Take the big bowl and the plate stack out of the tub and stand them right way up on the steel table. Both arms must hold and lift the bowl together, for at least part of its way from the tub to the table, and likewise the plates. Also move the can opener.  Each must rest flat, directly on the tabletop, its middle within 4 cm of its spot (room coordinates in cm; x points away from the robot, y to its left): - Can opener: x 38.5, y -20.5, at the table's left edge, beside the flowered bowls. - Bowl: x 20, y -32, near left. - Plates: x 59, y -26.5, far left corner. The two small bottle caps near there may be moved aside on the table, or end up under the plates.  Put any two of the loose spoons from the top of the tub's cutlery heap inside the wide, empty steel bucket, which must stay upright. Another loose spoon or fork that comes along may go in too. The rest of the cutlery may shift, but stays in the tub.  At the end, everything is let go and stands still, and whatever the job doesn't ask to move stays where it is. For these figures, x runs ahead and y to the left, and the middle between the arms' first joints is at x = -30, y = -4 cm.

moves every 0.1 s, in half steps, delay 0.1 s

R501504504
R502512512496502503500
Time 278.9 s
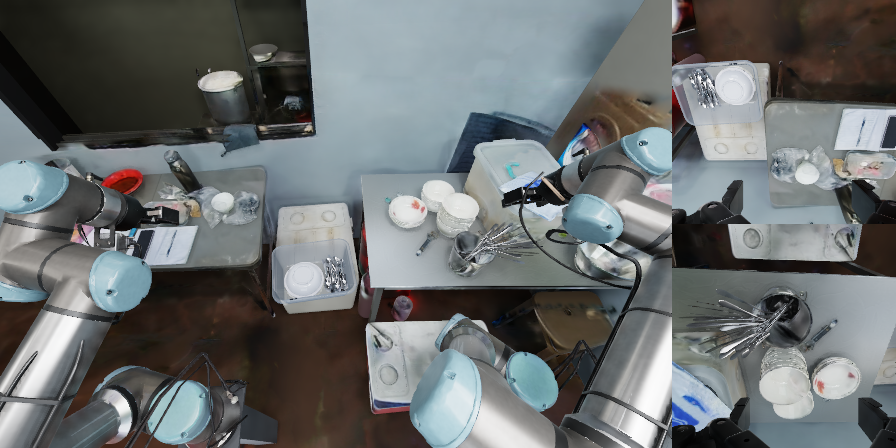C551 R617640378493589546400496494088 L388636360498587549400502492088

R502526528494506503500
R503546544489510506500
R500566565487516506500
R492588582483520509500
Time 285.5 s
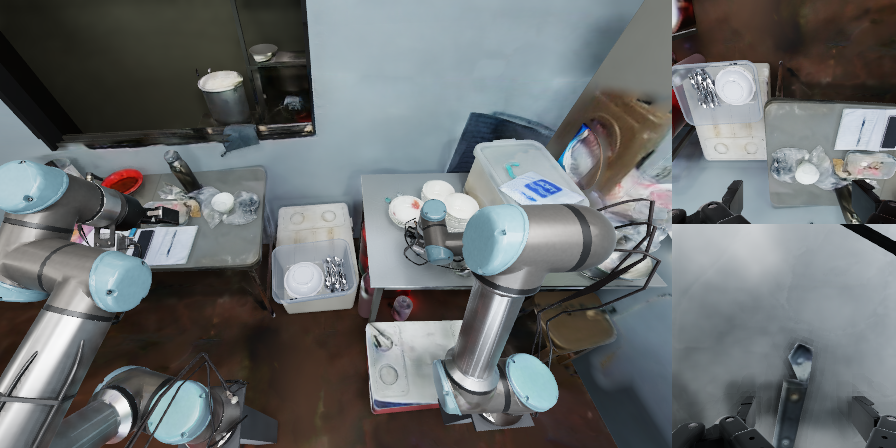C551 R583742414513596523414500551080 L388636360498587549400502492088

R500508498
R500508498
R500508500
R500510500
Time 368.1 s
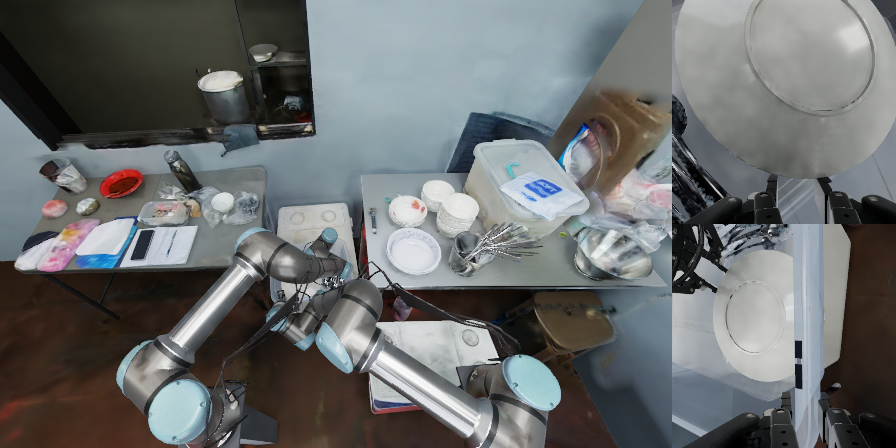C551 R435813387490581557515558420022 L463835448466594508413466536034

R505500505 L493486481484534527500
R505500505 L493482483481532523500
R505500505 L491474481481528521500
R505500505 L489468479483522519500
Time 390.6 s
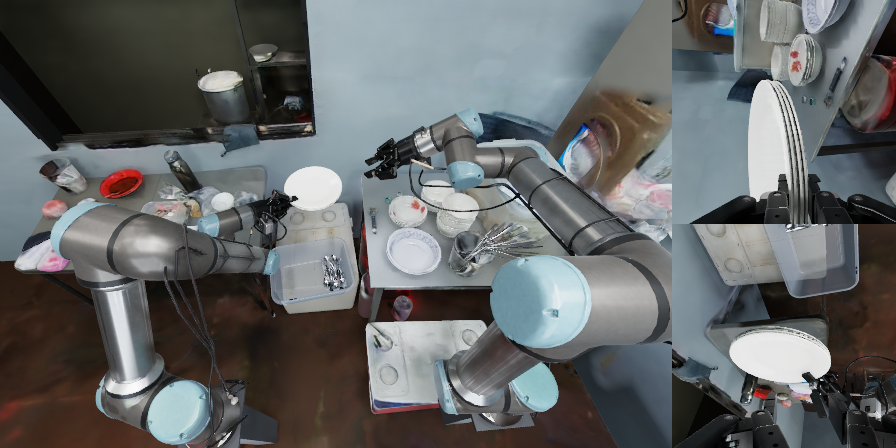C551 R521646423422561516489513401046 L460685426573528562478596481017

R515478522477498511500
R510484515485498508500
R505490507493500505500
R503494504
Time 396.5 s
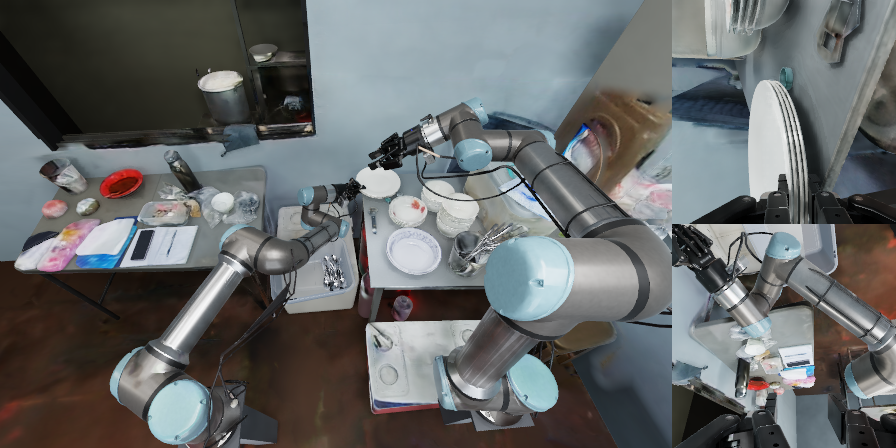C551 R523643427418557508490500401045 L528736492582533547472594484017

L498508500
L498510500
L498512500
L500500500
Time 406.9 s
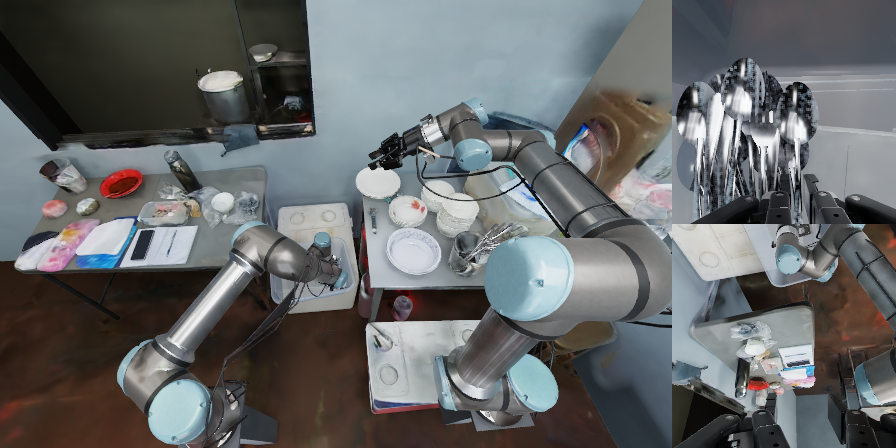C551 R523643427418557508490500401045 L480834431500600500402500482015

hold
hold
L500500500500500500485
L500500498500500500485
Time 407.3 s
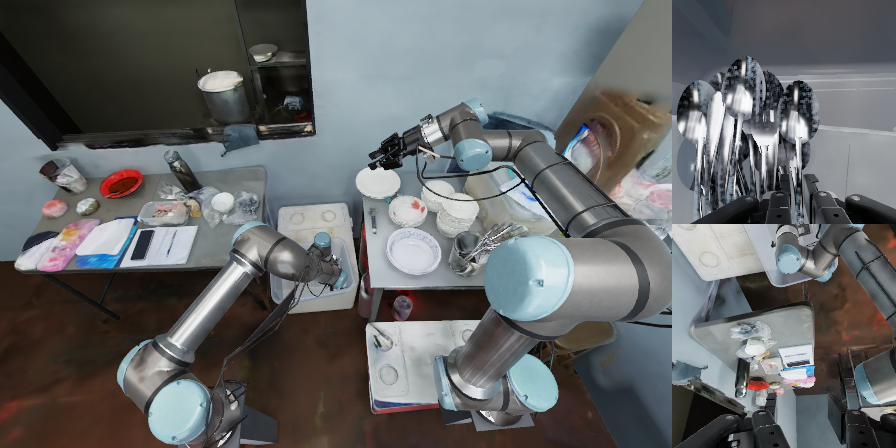C551 R523643427418557508490500401045 L480834432500600500402500482015

L500500498500500500485
hold
L500500498500500500492
L500500498500500500495
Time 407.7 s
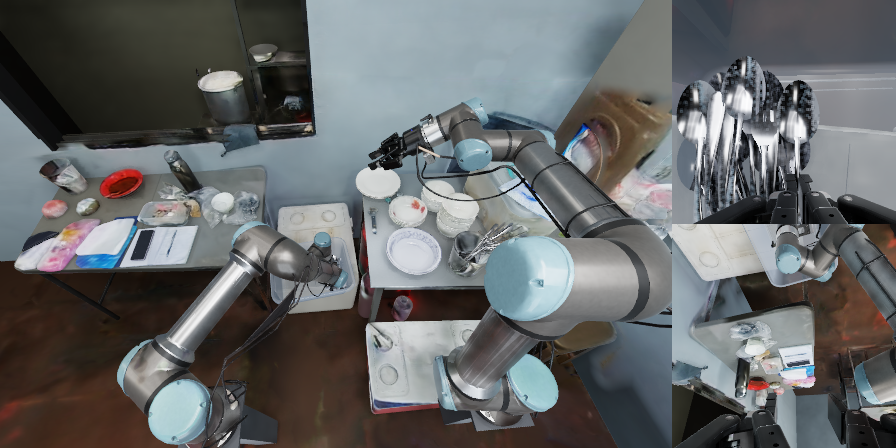C551 R523643427418557508490500401045 L480834432500600500402500482005

L500500500500500500495
L500500500500500500495
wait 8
L500486500
L500472500
L500448500
L500426502
L498394502500504500495
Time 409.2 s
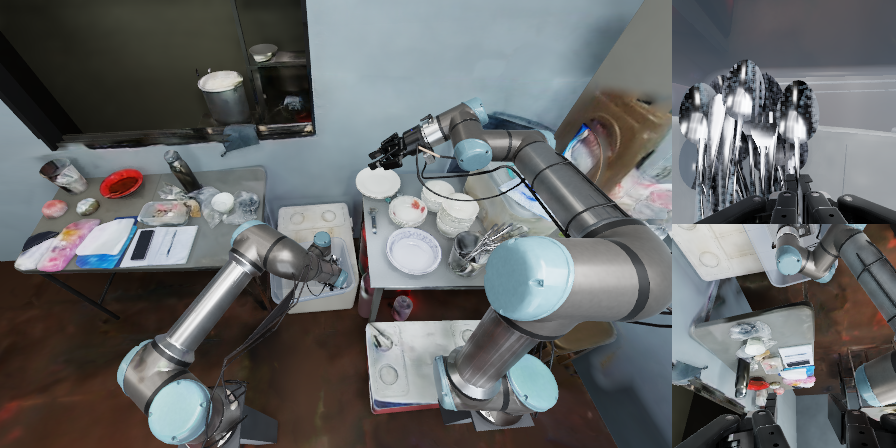C551 R523643427418557508490500401045 L480831431500600500402500482005

L494368501500508500495
L490344501500514500495
L488328500500520500495
L488318500500526500495
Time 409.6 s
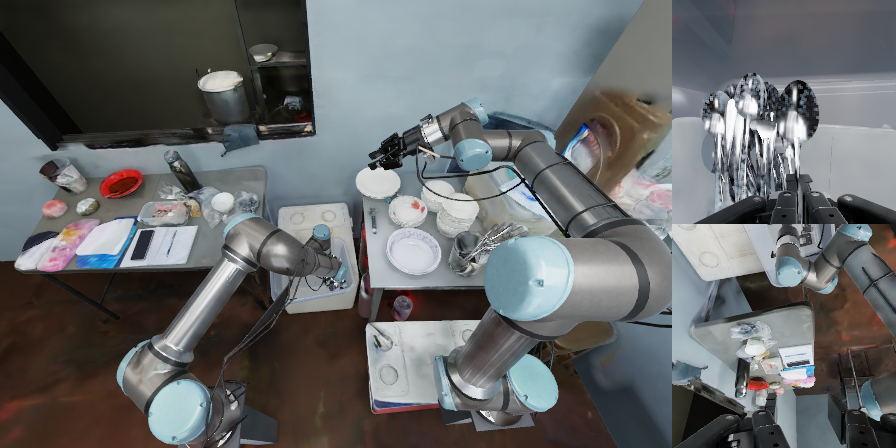C551 R523643427418557508490500401045 L480815431500600500401500486005

L492358501500520500495
L494356501500524500495
L496352501500528500495
L498336500502534500495
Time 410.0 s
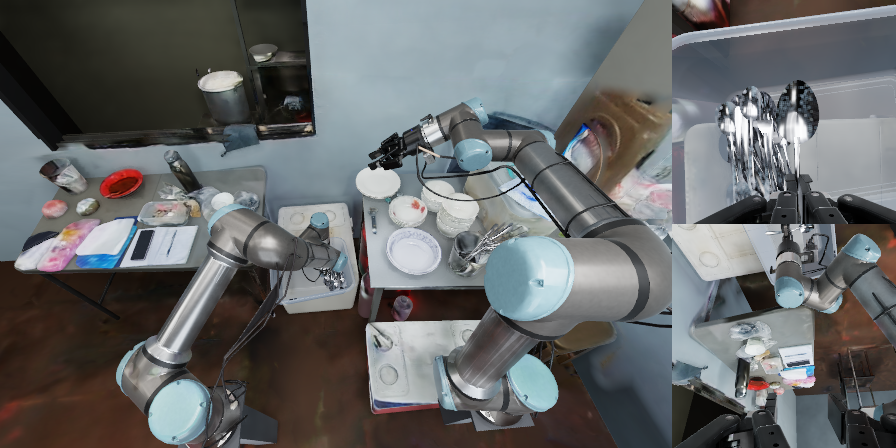C551 R523643427418557508490500401045 L479798431500600499400500495005

L500322500502542500495
L500360500502534500495
L500356500500538500495
L502350500500542500495
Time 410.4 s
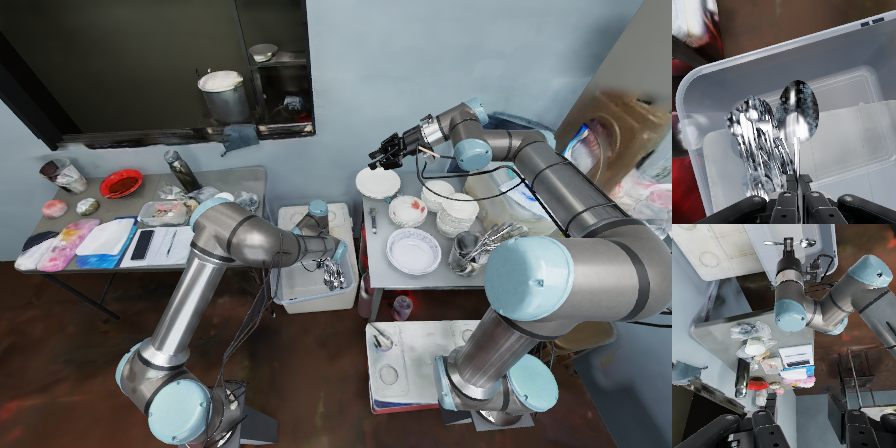C551 R523643427418557508490500401045 L479779431500600500400500510005

L504336499500548500495
L506322499500554500495
L504360499500542500495
L506356499500546498495
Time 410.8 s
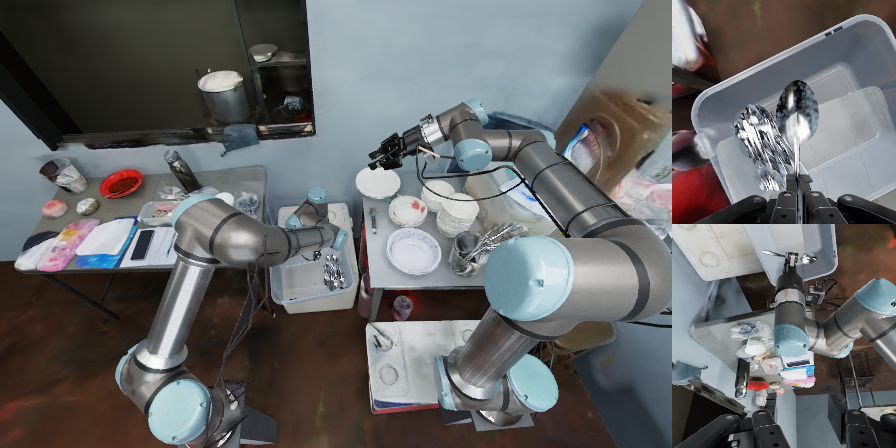C551 R523643427418557508490500401045 L479761431500600500404500528005

L506352501500548498495
L508338501500554498495
L508328501500560500495
L508324499502562500495
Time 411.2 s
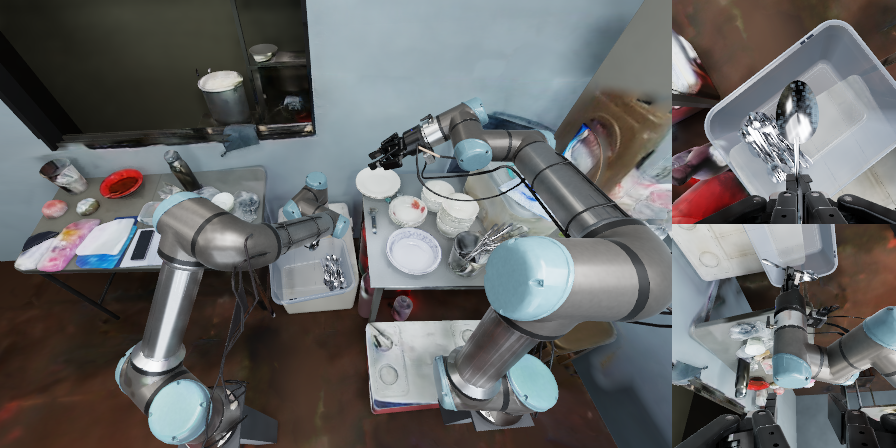C551 R523643427418557508490500401045 L479744431500600499412500547005

L508324499502564500495
L508326499502566500495
L508328499500566500495
L508330499500566500495
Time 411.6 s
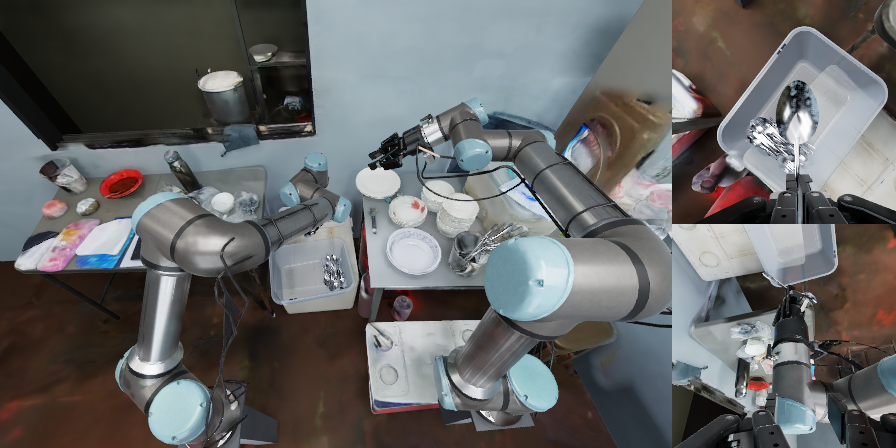C551 R523643427418557508490500401045 L480724431500600500427500568005

L508334499500566500495
L508336499500566500495
L508338499500566500495
L508340497500564500495
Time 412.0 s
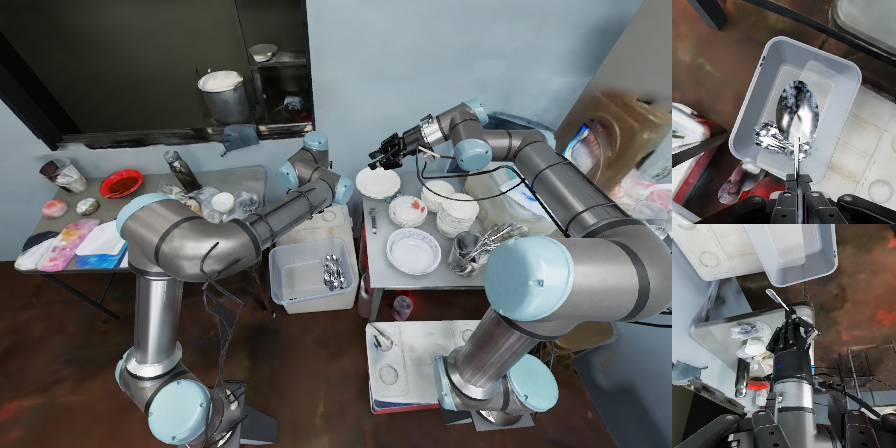C551 R523643427418557508490500401045 L481704431500600499448500586005

L506344497502564500495
L506348497502562498495
L506358497502560498495
L506366497500558498495
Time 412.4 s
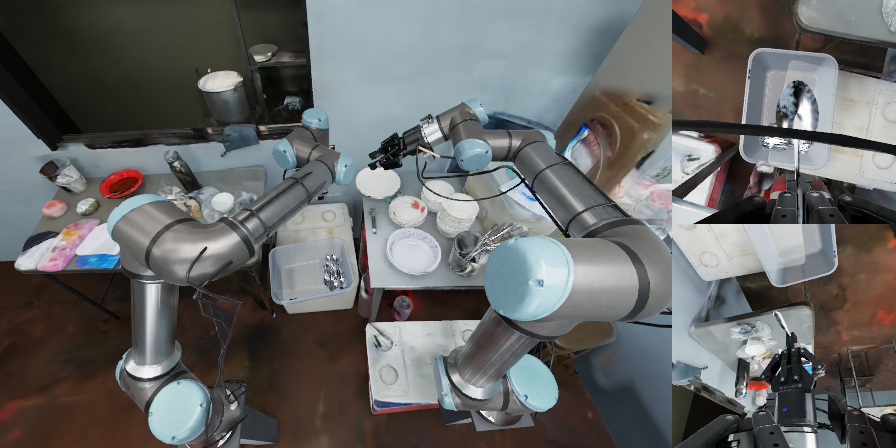C551 R523643427418557508490500401045 L482686431500600499473500596005

L508380497500552500495
L508390497500548500495
L506406497500540500495
L506420499500536500495
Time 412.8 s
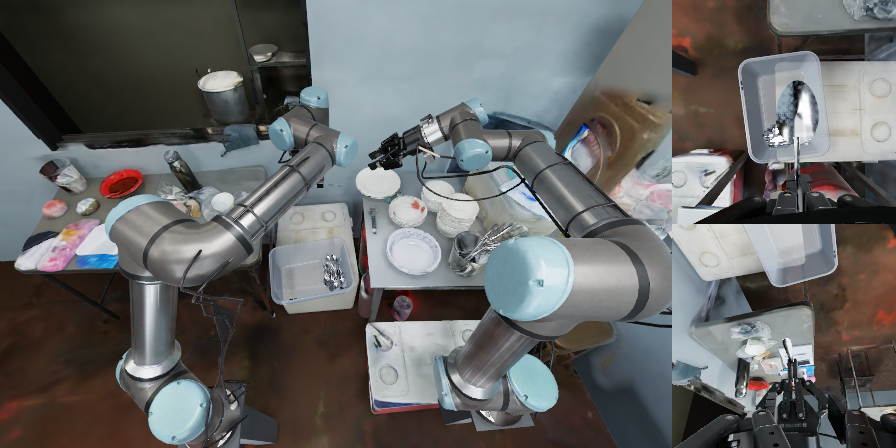C551 R523643427418557508490500401045 L482671431500600499495501600005

L504440499500528500495
L504456499500520500495
L502470500500514500495
L502482500500508500495
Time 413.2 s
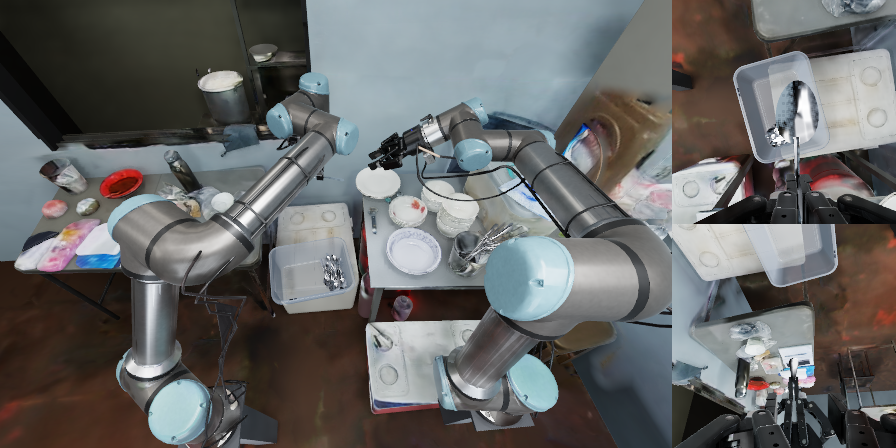C551 R523643427418557508490500401045 L483663431500600499507501600005

L502490500
L502494500
hold
hold
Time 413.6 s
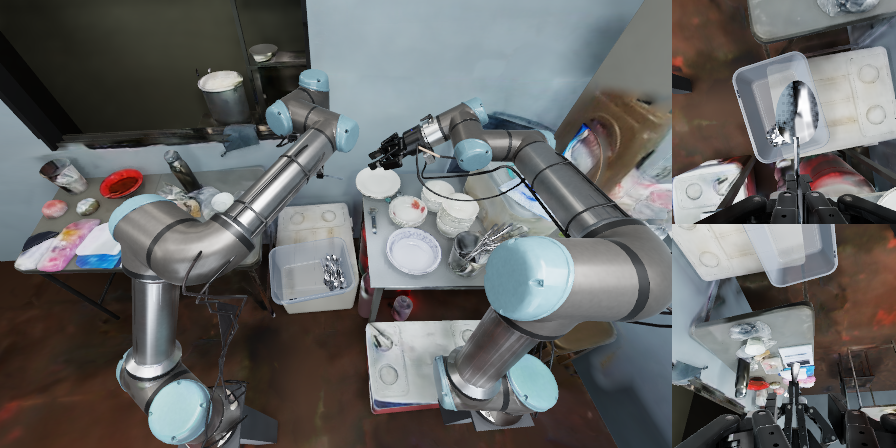C551 R523643427418557508490500401045 L483662431500600499509501600005

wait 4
R492506503
R471522510
R440544517500498498500
R406570522
R376590523
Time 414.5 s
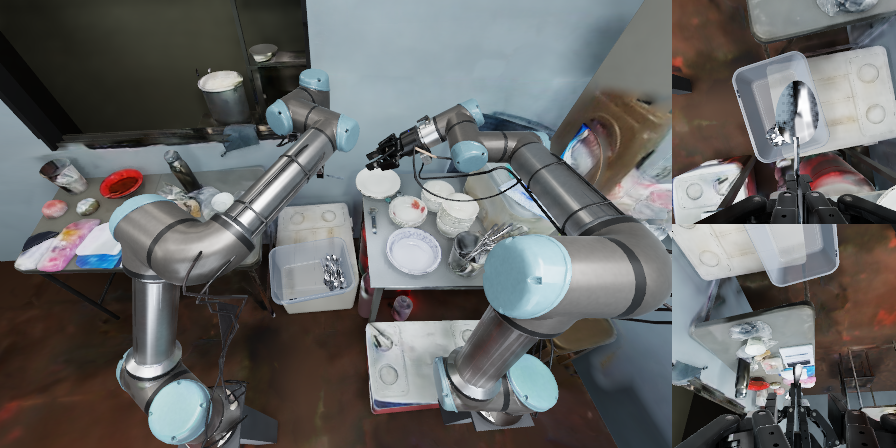C551 R520645428418557508490500401045 L483661431500600499510501600005

R357602517
R350604510
R361594501
R388576496
